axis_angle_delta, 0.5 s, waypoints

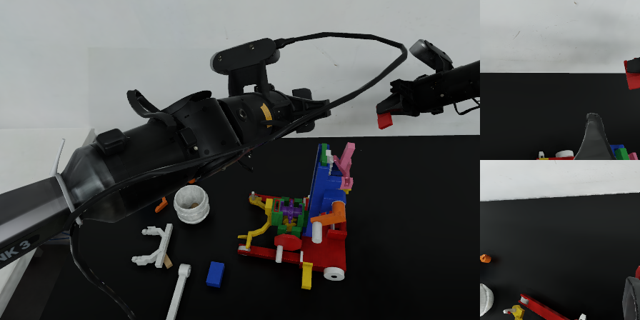R 525 -266 235, 47 52 -71, 14 -84 -52, 5. L 374 -42 361, 74 -49 -45, -33 -86 39, 45. Camera 20 25 635, 68 3 -73, -1 -100 -4

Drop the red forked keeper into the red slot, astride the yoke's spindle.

right position: -4.5 14.6 8.3; rotation: 1.00 -0.02 -0.04 24.6; gripper: 0.0
left position: 0.0 0.0 0.0; rotation: 0.54 -0.77 0.33 0.1; gripper: 4.6
